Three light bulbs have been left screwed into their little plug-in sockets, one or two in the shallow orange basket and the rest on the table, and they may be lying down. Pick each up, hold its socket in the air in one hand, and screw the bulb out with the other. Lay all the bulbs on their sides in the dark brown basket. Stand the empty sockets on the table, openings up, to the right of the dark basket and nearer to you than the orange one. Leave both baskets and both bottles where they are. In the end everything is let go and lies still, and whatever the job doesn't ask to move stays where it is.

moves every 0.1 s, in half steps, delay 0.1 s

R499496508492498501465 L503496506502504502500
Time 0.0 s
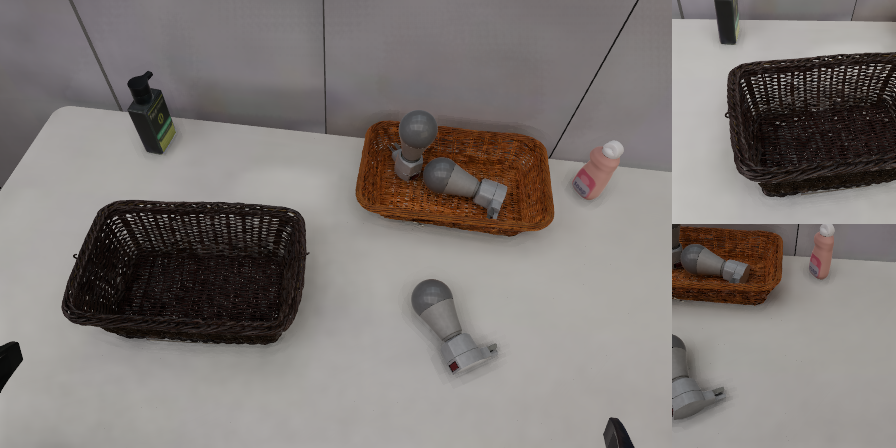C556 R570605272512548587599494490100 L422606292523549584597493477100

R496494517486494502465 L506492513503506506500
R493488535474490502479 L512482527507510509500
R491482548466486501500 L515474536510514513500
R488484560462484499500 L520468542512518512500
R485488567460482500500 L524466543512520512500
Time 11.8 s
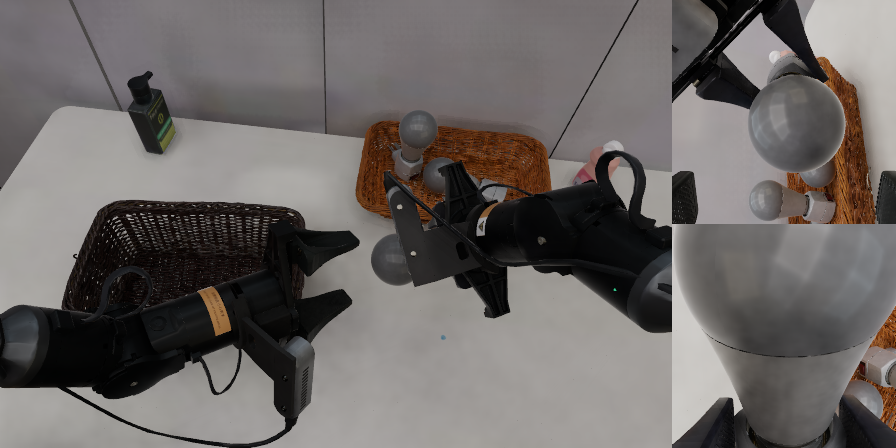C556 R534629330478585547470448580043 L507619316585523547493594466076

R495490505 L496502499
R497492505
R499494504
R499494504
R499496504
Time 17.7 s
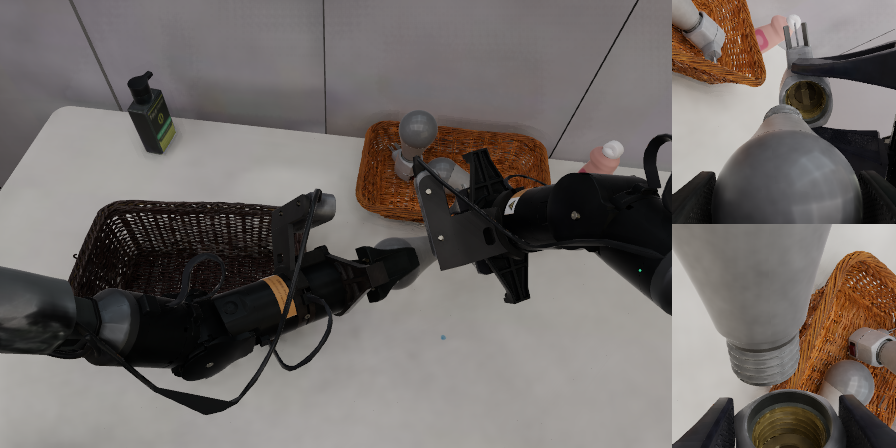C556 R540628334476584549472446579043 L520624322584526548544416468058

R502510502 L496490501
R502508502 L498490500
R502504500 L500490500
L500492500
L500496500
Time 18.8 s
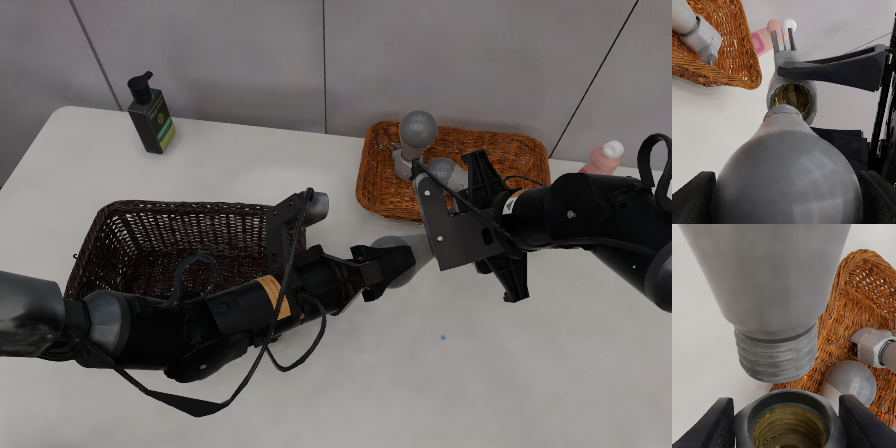C556 R540630336477584549471445579043 L518622321584524549543416467058

R466564531504526514500 L435510509508496525500
R457568526504526514500 L434524520509494531500
R448566520507522517500 L433534526509496535500
R439562513507518521500 L432540530507496537500
R442554506505516521500 L438538529507496535500
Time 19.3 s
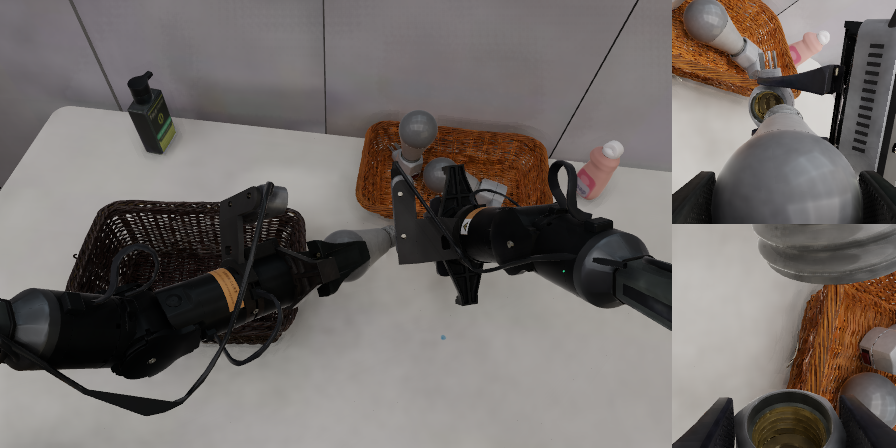C556 R533643342478580556491441580044 L505622324578533553556424466058

R445546500503514524500 L433530524509498535500
R447542494502512526500 L425522523511498535500
R446540488500512530500 L417518524511498537500
R449538483497508533500 L415514524509500537500
R453536481495504533500 L414512522510500539500
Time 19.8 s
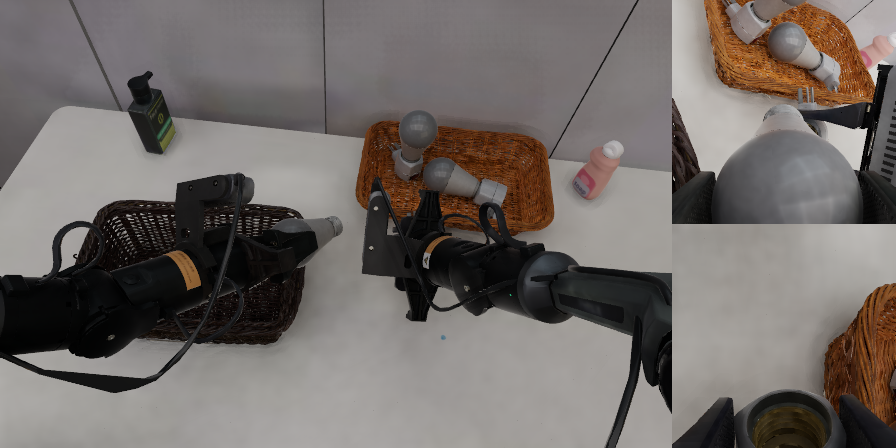C556 R523653343472574561511440579044 L489626330567545559572440465058

R457532480492502529500 L420512520509500537500
R462530477490502532500 L426532507504502540500
R466530477489500536500 L429552496498504543500
R473524478490498530500 L446550490495506537500
R481520481490496528500 L467564493494508531500
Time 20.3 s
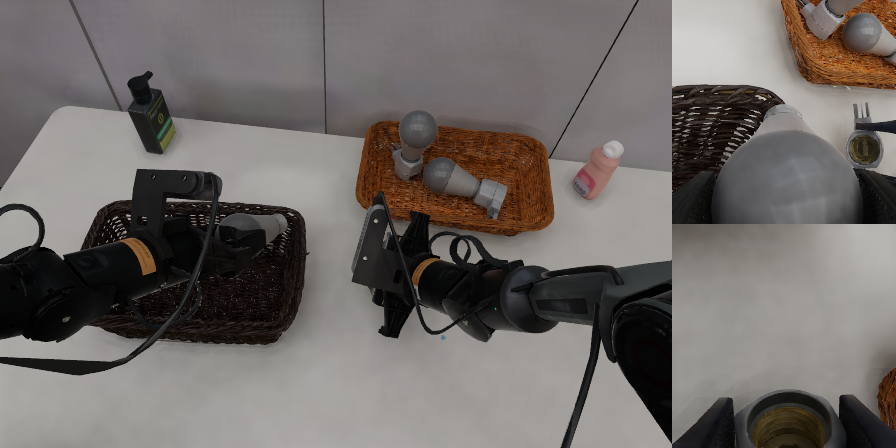C556 R516659340458569558526448581044 L474629333555558561584459463058

R485518482488496528500 L483578496494508525500
R485516480488496528500 L490586499493508523500
R487514478488494528500 L501590510496506515500
R487510478488494528500 L511588521497504508500
R488508475488494530500 L518586526
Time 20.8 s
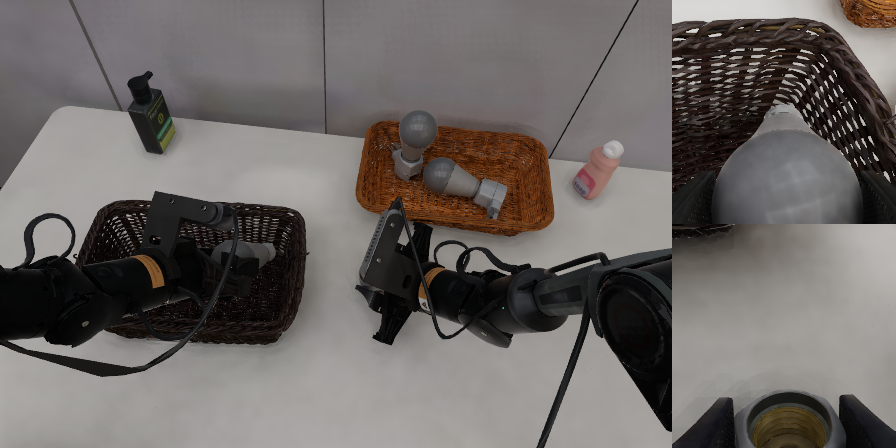C556 R513662339445563554535459584044 L471644333549567556587470461058

R491508477489494520500 L513562518
R492506471485492524500 L521540503492508499500
R493504467482490531500 L529530488483514496500
R495498462479490539500 L525528478476516499500
R494494460478490542500 L514530472471516506500
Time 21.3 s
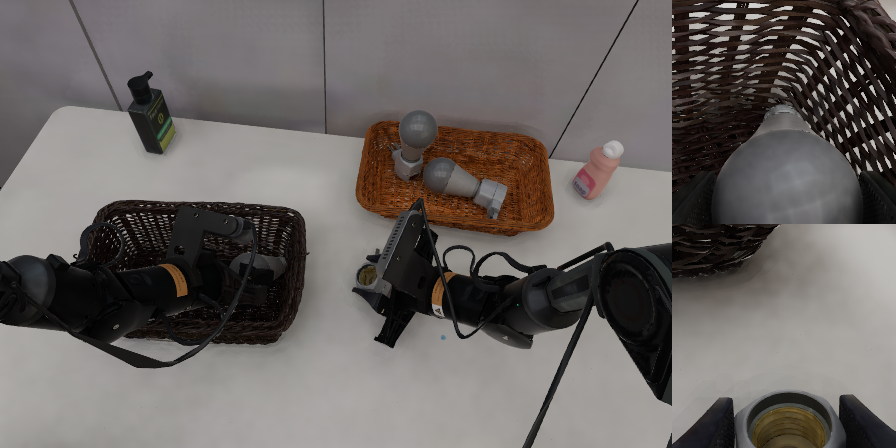C556 R512661337432554549541472587044 L475654334552569551585466459058

R496494458476488542500 L495532479472512516500
R496494458476488542500 L478536485475508524500
R495496466484490529500 L475532492483504523500
R495502477490492518500 L473526498491500520500
R495510482494494511500 L472522504494496515500
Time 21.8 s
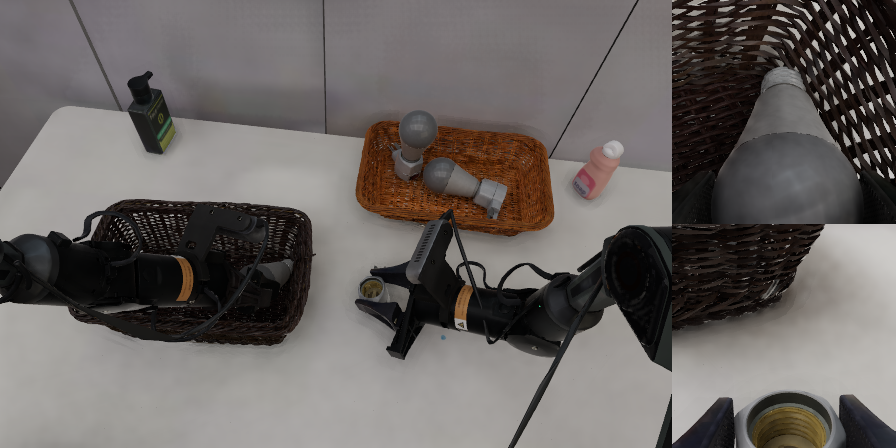C556 R513661331418541540542495591044 L476656331552577536583465457059

R496514484495494509500 L473518508496494515500
R496514486495494509500 L475516508496494513500
R496520486495494505500 L477514509498496512500
R498524484494494503500 L477514509498496512500
R498524484496496501500 L479512509500498512500
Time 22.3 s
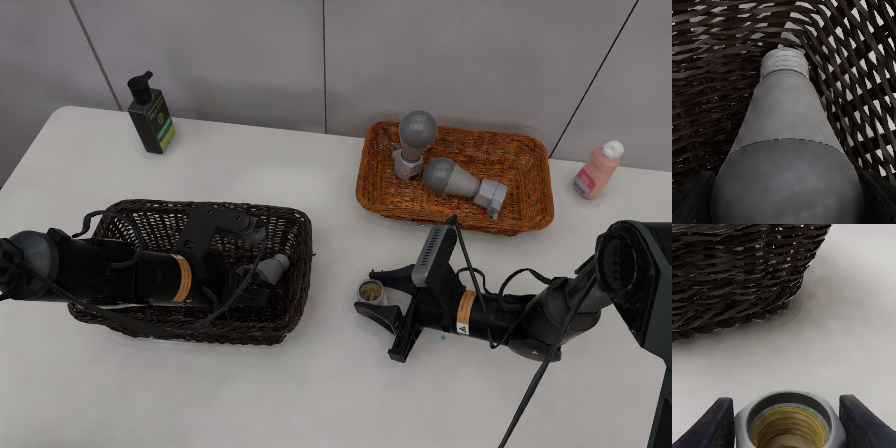C556 R512662331414535539541500591044 L474658331548580535585467459058

R498524484496496499500 L483510509499498510500
R498524484495496495500 L485510508499498508500
R500524486493496495500 L487510508499496508500
R500524486493496493500 L487508508501496508500
R500524486493496493500 L489508508501498508500
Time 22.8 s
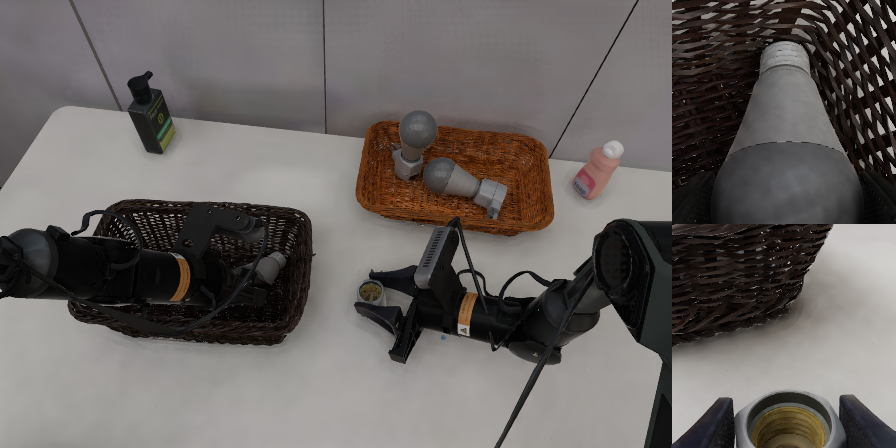C556 R512662331414532539541500591044 L473658331546581535586469459058

R500522488493496493500 L491508505
R500520488495496495500 L496506503
R501516492495498497500 L498504500
R499502496
hold
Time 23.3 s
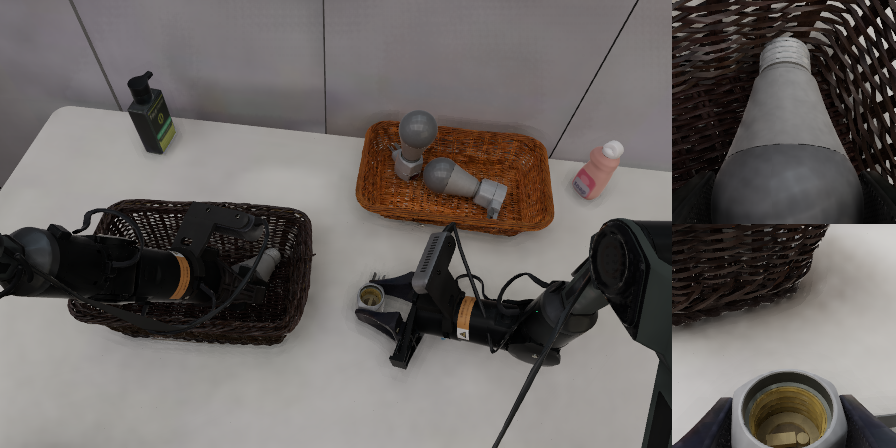C556 R513665329414536537540502592042 L472659332544582536587471460058

hold
hold
hold
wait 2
R500498498500500500522 L502500500500498498514
R500498498500500500522 L502500500500498498509
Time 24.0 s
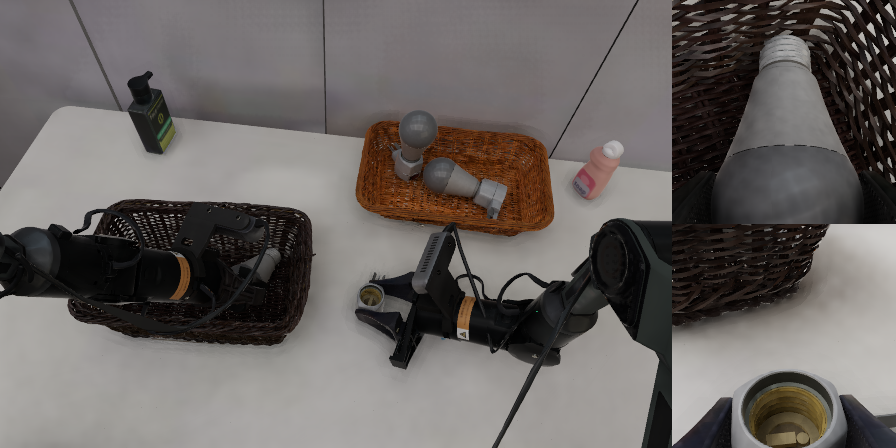C556 R512665329414536536539502592047 L472659332543583536587472460062

R500498502500500500512
R501496504
R501496504
hold
hold
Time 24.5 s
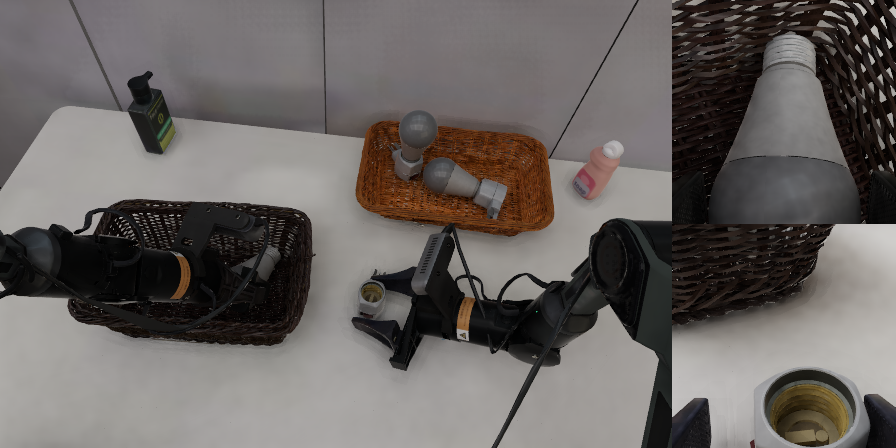C556 R512665329414536536539502592064 L471659333543583536587471461068

hold
hold
hold
hold
R507476503500502500514 L500478502506502499500
R513454504500502500514 L501456504512502498500
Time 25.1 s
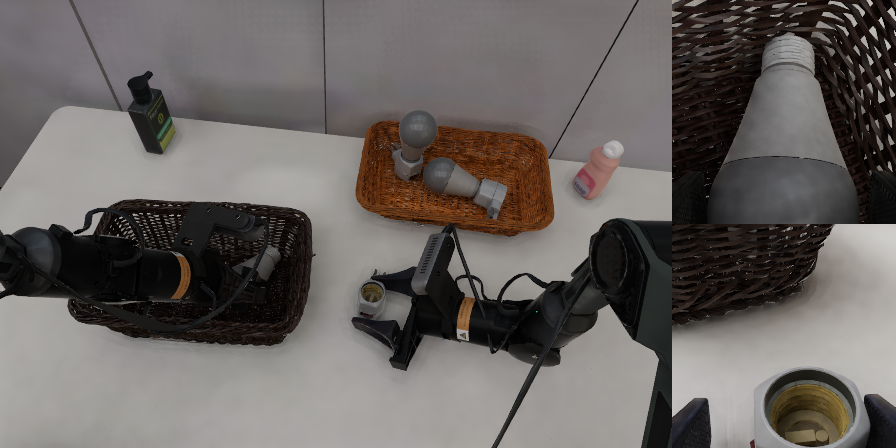C556 R513665329414536536539502592071 L472659333544582536587471460068

R529432532500512500507 L500430514524510499500
R543420562500522498500 L499418524532518499500
R546432580500528498500 L499430524533520503500
R541444587502526498500 L499446524529522506500
R537454588506524497500 L502454526527522506500
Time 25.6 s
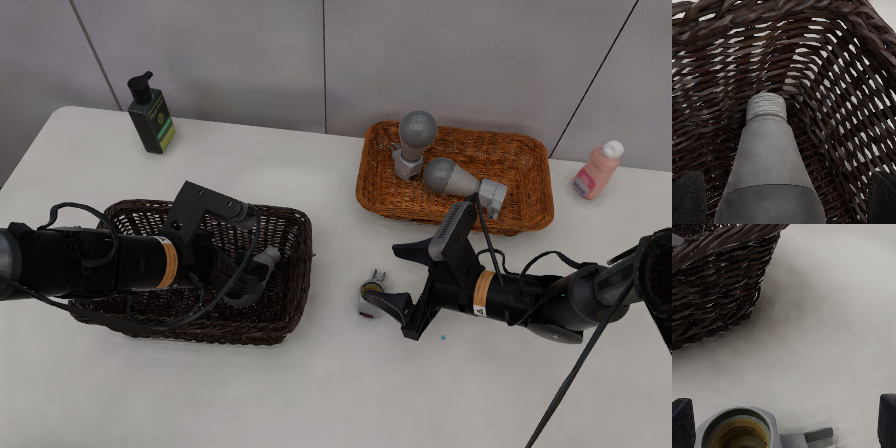C556 R519655337420540544550504587077 L472647335548576544583477448068

R525464563506518499500 L503466520521514503500
R527456563508518501500 L507464521521516503500
R532446568508518501500 L509462523523518503500
R538436579510522499500 L510458525525520503500
R529446560510516501500 L509466519521516503500
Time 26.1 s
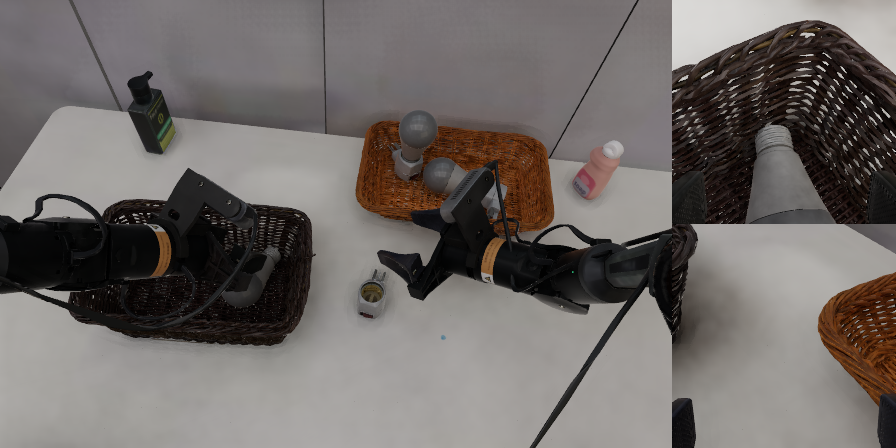C556 R525650349427542554561502580077 L473643338551572547576488436068

R531454560506518501500 L511466519520516501500
R538458569504522501500 L513462520522518501500
R546456584502526502500 L515458522525520503500
R535460564504520501500 L513464518520514501500
R537460561505520503500 L514464516520514499500
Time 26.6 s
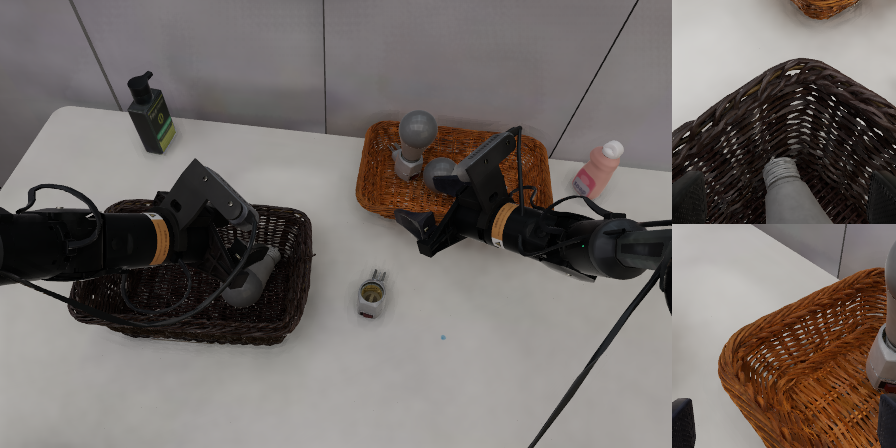C556 R532644361436544564571502570077 L474639341555568549567498426068

R537464559505520503500 L516464514520516499500
R539462561507520505500 L518462516520516499500
R534466556505520505500 L516464514518514497500
R527474545505516505500 L514468512514510498500
R518482540505512503500 L512472510514510498500
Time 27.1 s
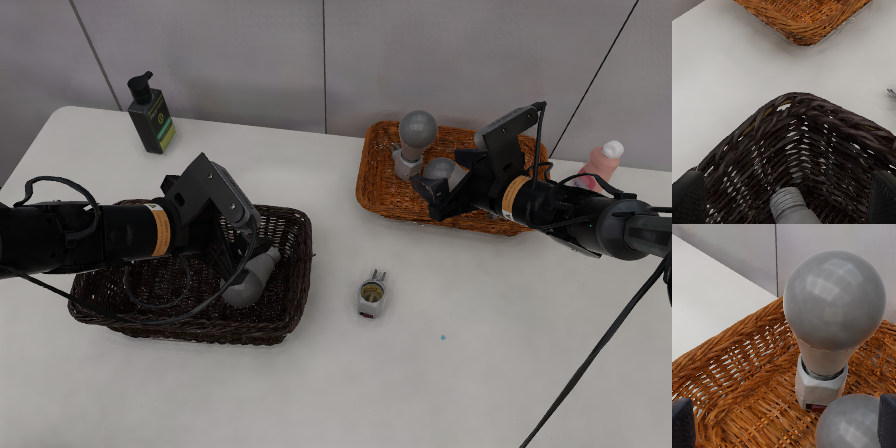C556 R539640371445543571580502560077 L477635342560563549559506420068

R509488537505508503500 L511474508512508498500
R507492533505506503500 L511476508512508498500
R503492532505504503500 L509476509510506499500
R502490530505504503500 L509476509510504497500
R502488530507504503500 L509478509508504497500
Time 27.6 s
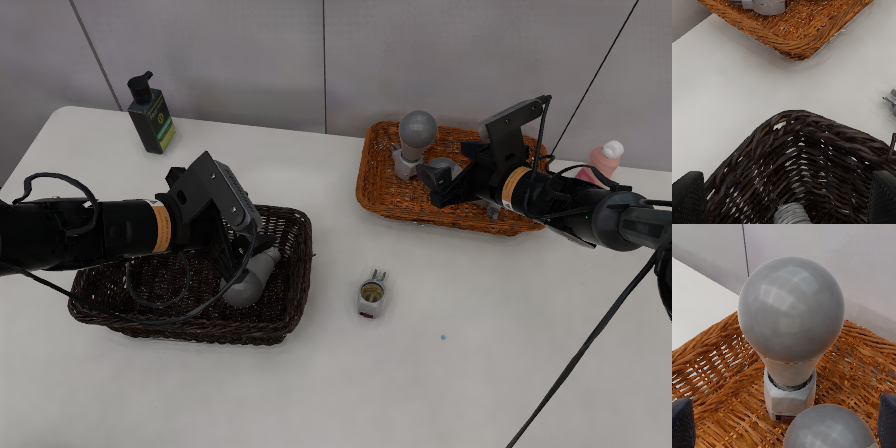C556 R541641376449543574583502556077 L479633343563561549555511417068

R502488528507504503500 L509478509508504499500
R499488522507504503500 L507480507508504497500
R496486517507502503500 L505482505506502497500
R496484515506500501500 L505484505
R494484513506498501500 L503486506
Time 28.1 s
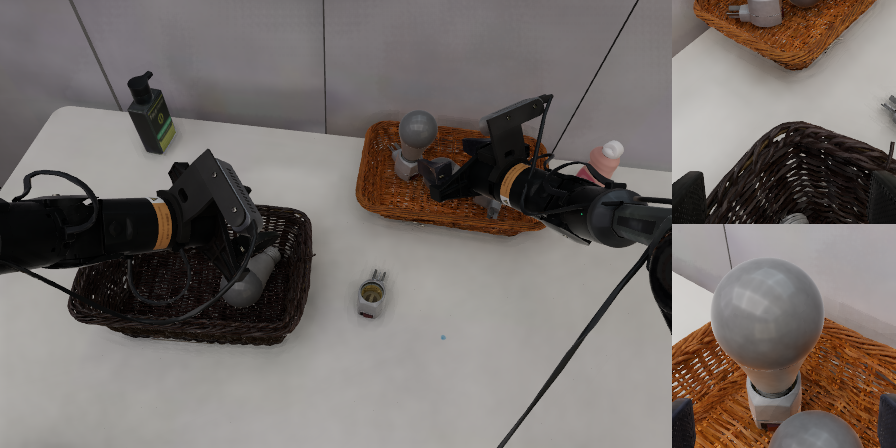C556 R542642378451543576585504553077 L480632343564559549552513416068

R495484511506498501500 L503486506
R493484509506498501500 L503486506
R495486507 L503488506
R495490505 L503490504
R496492503 L500492502
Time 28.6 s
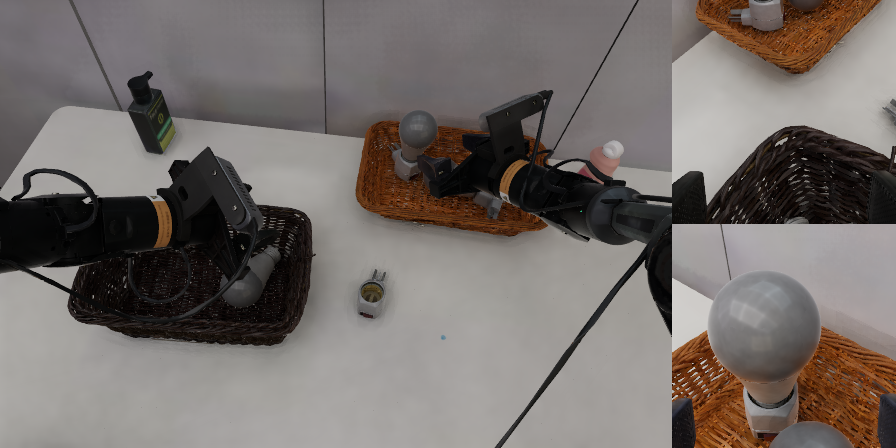C556 R542641379451542576585503553077 L480631343564558550553514416068

R496496503 L500496502
R496496501
hold
hold
hold
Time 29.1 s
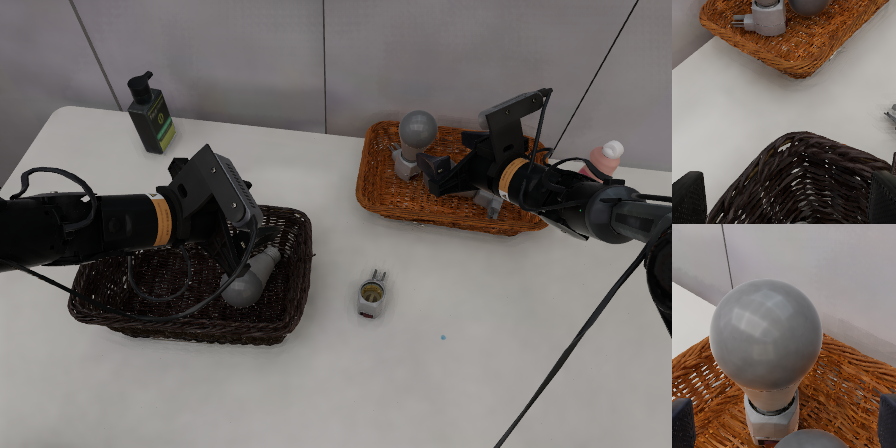C556 R541640380450541576584502554077 L480630344565558550553514416068

hold
R491506509500502502500
R481512519503502504500
R472520528503504506500
R470522531505504503500
R472520530505504503500
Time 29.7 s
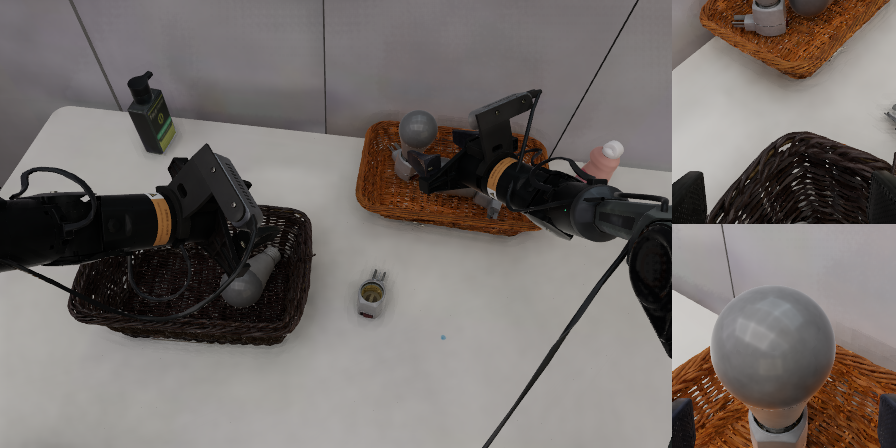C556 R538642383450539578585504553078 L480630344565558550553514416068

R477516525503504504500
R486512518
R492510515
R494510515500504500500
R494510515
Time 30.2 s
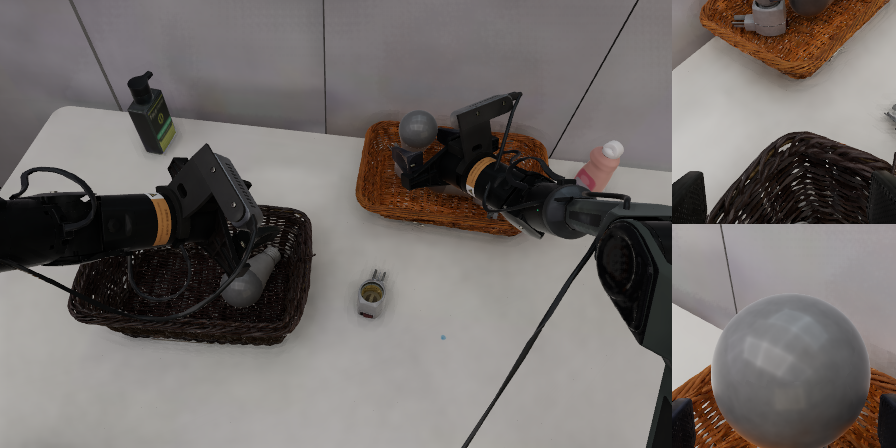C556 R533645387450536579585505552078 L480630344565558550553514416068

R494512515
R496512515
R498512514
R501512510
R503510504
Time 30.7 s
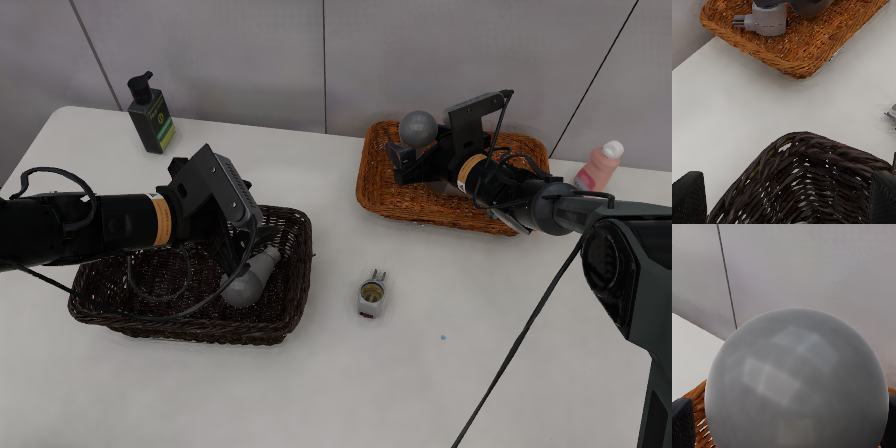C556 R531646390450534580586504552078 L480630344565558550553514416068

R504508501
R504508501
R504508501
R504506501
R504506501
R504504499
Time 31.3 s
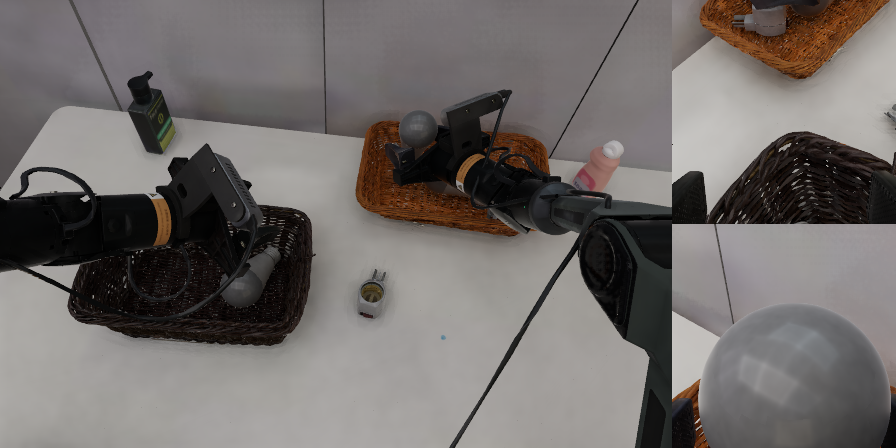C556 R531647390451536580586504551078 L480630344565558550553514416068

R502502500
hold
hold
R500500500502500500460 L500500500500500500507
R500500500502500500460 L500500500500500500507
R500500500500500500460
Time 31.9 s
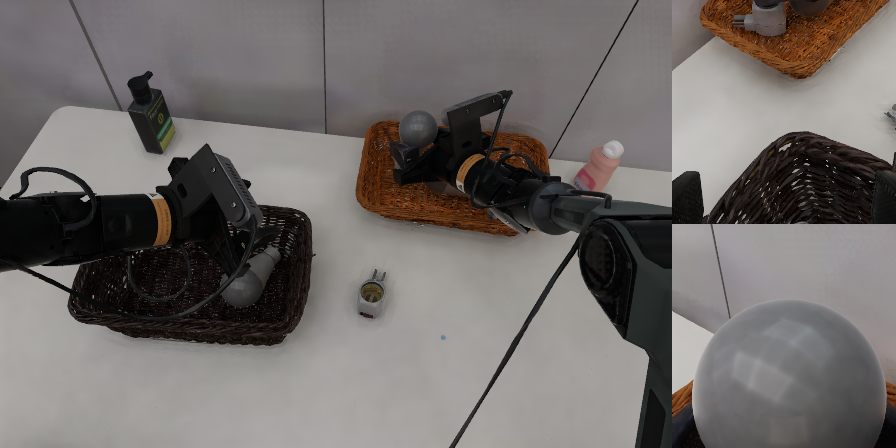C556 R532647391452536580586504550057 L480630344565558550553514416072

R500500498500500500460
R500500498500500500460
R500500498502500500460
R497478496504500497490 L506498497504506501500
R497456494 L511496494508512503500
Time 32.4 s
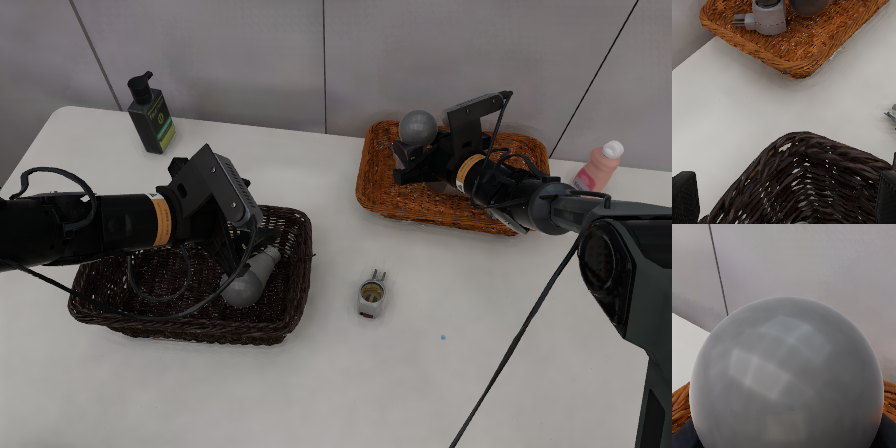C556 R532647391452536580586504550051 L480630344565558550553514416074

R491442479512500488490 L523486495519522505500
R483428466521498479490 L529480494527530506500
R473436455528496470490 L534474495531532506500
R469446452529498465490 L536470495533532503500
R466448446529498465490 L535472493533532503500
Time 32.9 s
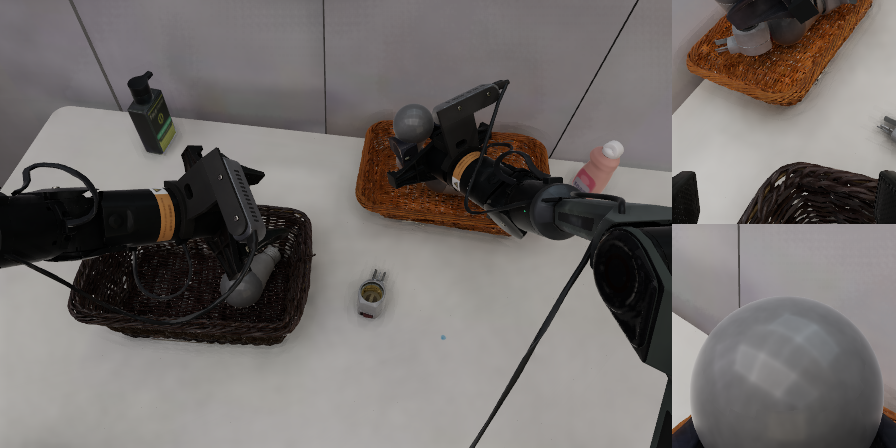C556 R529638385455534583585488551051 L484626343571552547538528412074

R462442445530498467490 L535474491533532503500
R472450462523498478490 L525484492523522503500
R476444459525500480490 L523486491522520501500
R477438451525500480490 L524490486523522503500
R477440453525500480490 L524490486520520501500
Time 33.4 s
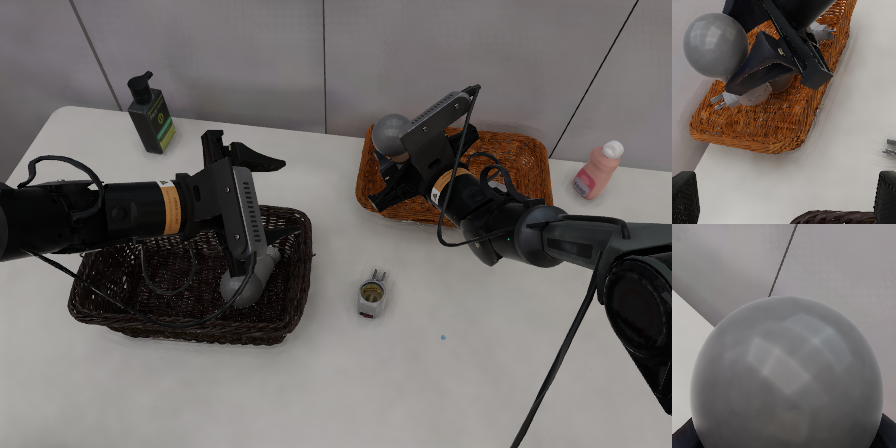C556 R522632374460531586579464550051 L490621342579544543522545413074

R484438446525502478490 L526490482520520501500
R493440436525506476490 L529490480522524501500
R499446439521506479490 L527492480520522501500
R511454436521508477490 L527492478522522501500
R522462430519512475490 L527492474526524500500
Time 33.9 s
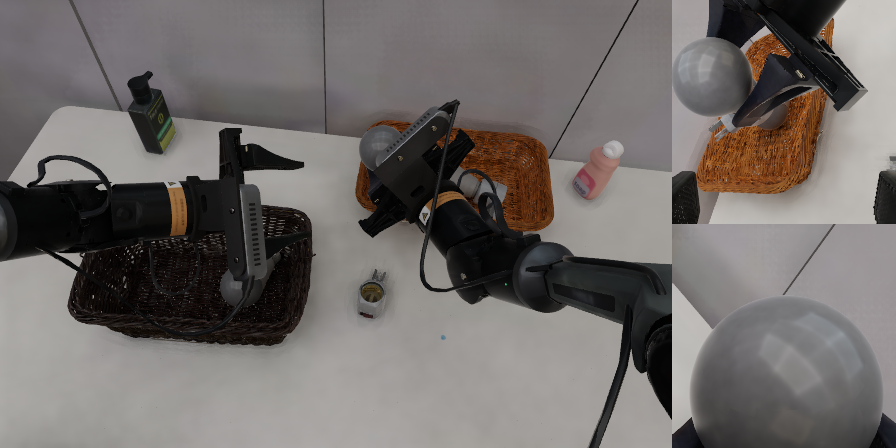C556 R519624362466527590571445544051 L494619339584539537508558419074

R522468442517510477490 L523494478522520501500
R524476440516512473490 L525494474524522501500
R523482434516512467490 L526496470526526500500
R516490429513510462490 L527498464530530500500
R510496432510510458490 L527502460533532501500
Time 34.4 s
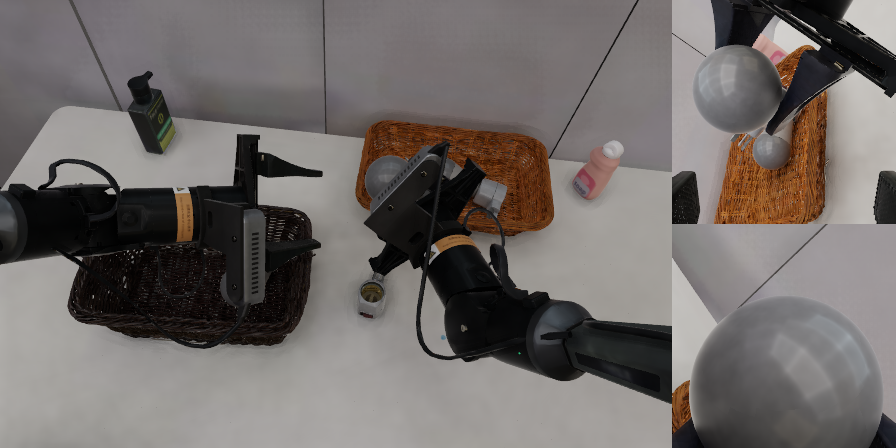C556 R522622347476526593560428536050 L499617334590534529495572431074

R501500437508506456490 L524508456535532503500
R498502442506504459490 L522512454533532503500
R502498461506502471490 L515512465523522503500
R508498469504502475490 L512514468518520501500
R510498472505502477490 L510514468516518502500
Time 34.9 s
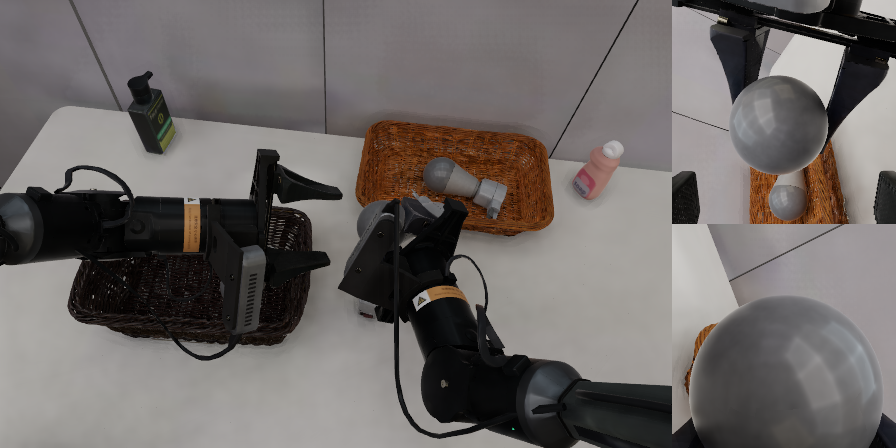C556 R521624335485530594538414534050 L503617328594529518483585450074

R510498472503502477490 L510514468514518502500
R510498474503502481490 L508514471512516502500
R510494484505502489490 L505514479506510501500
R510492488505502491490 L503512481506508501500
R513492490503502493490 L504510483504506499500
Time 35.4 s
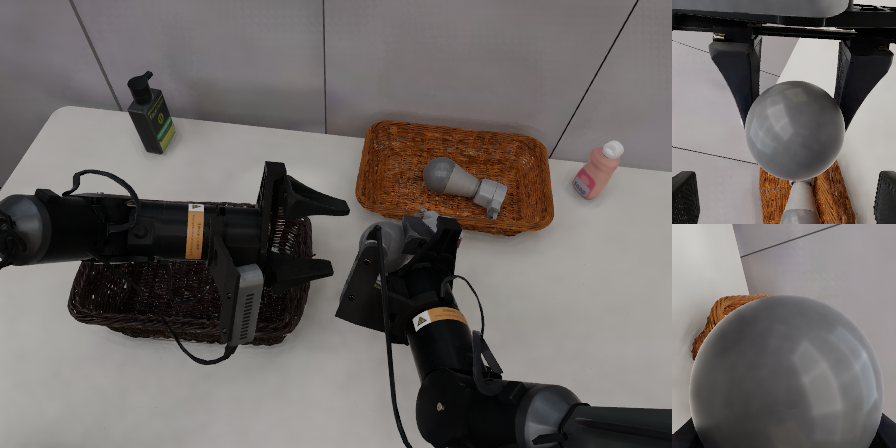C556 R522626330489533594526410535050 L504618324595528512479590461074

R512492488503502492490 L506508483506508499500
R514494486503502490490 L506508483506508499500
R514494486503502490490 L506508483506508499500
R511492490503502493490 L504508485504506499500
R510490497 L502508488
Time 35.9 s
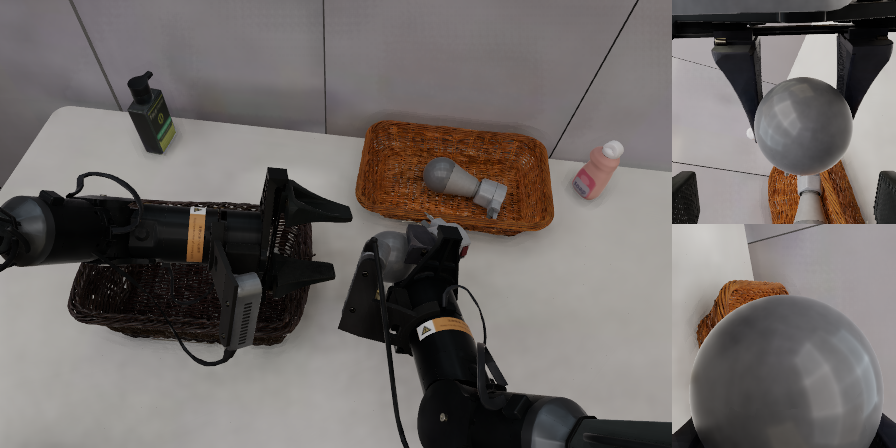C556 R524627328491535593520409536050 L505618322596526509478592467074

R506490499 L503508490
R506488501 L501510490
R504488501 L501510490
R504490501 L501508494
R504492499 L501504496
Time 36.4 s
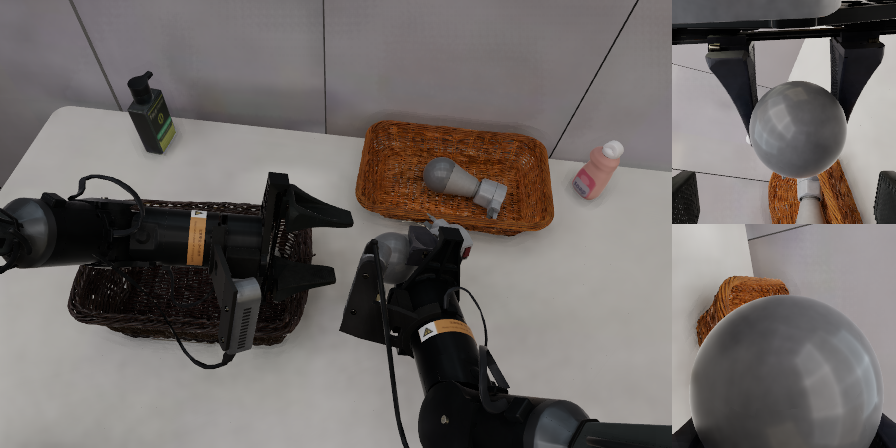C556 R524626327492534594520409535050 L505618321596526508478592468074

R502494500
R500496500
hold
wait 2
L524506501
L546512499
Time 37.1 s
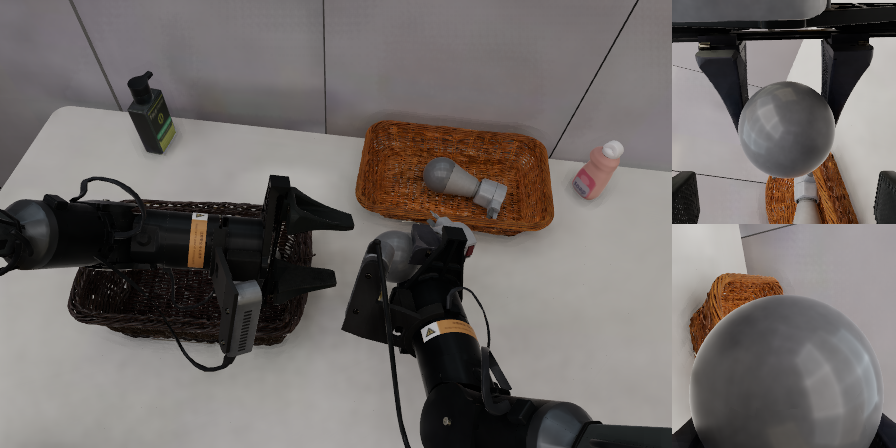C556 R525626327493533594520408534050 L506619321596526507478592467074

L555512502
L538506509
L530506512
L530504512
L530506512
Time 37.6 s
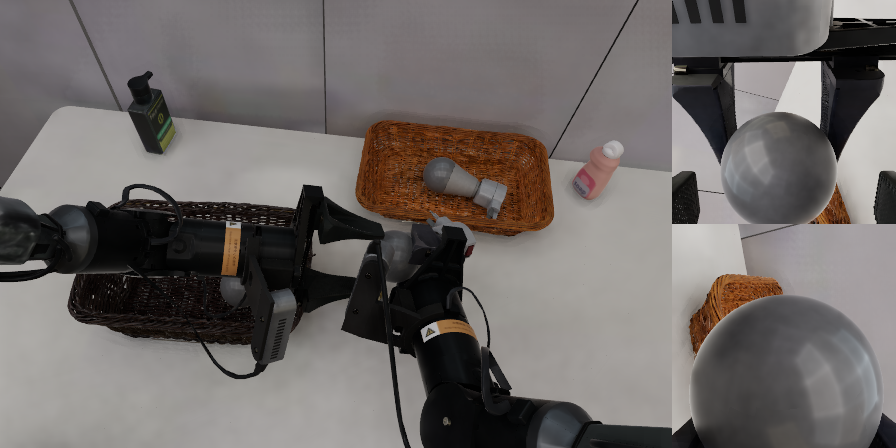C556 R525626327492533594520408534050 L514621319596526506478592467074

L520502511
L516502510
L518502510
L520502509
L520502509
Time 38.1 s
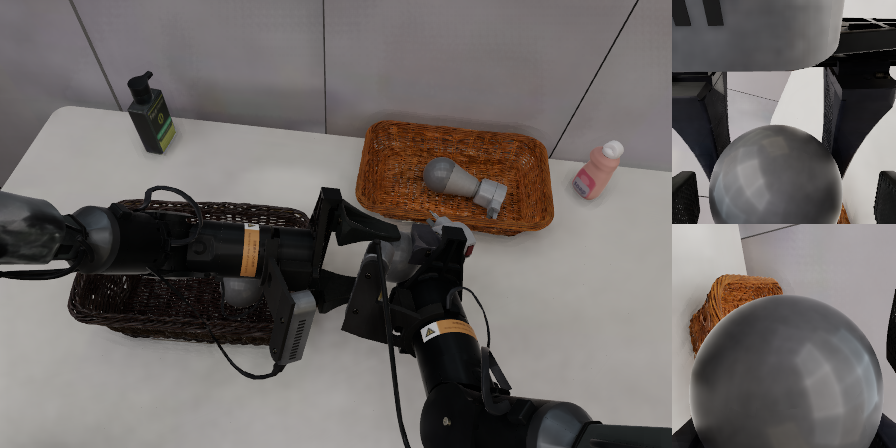C556 R525626327492533594520408534050 L518623320596526506477592467074

L520502509
L516500510
L510498511
L505498509
L503498510
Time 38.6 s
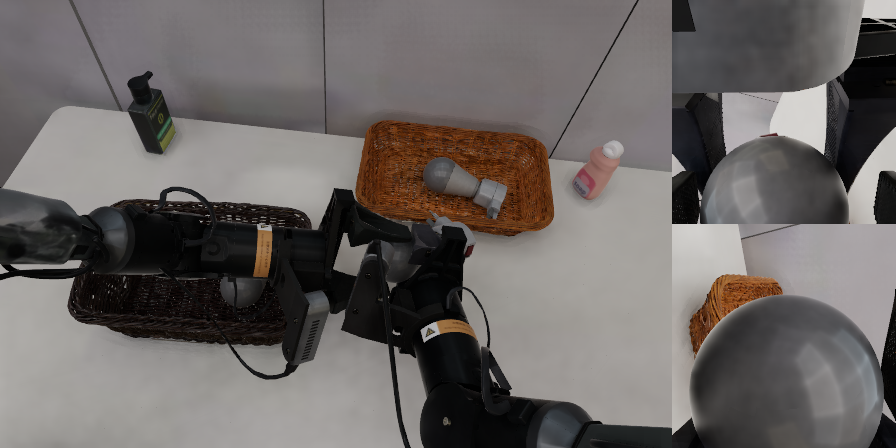C556 R525626327492533594520408534050 L521623320596526506477592467074

L503498508
L503498508
L501498506
L501498504
hold
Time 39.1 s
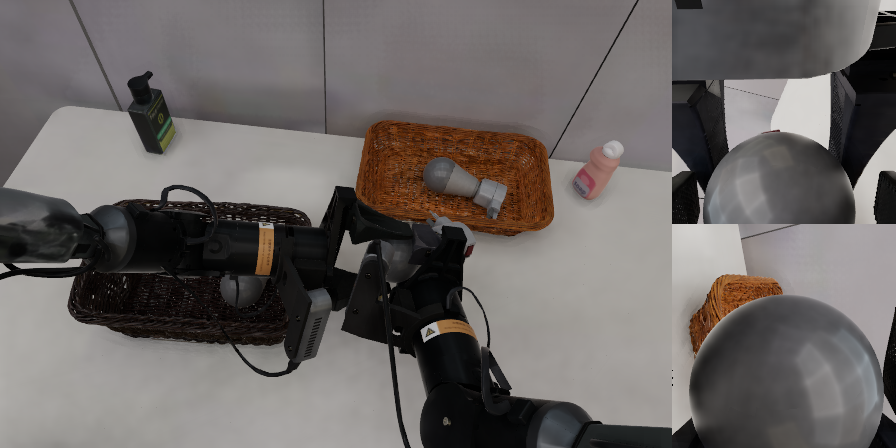C556 R525626327492533594520408534050 L521623321596526507477592467074

hold
L500500500498500500477
L500500500498500500477
L500500500498500500489
L498502498498500500494
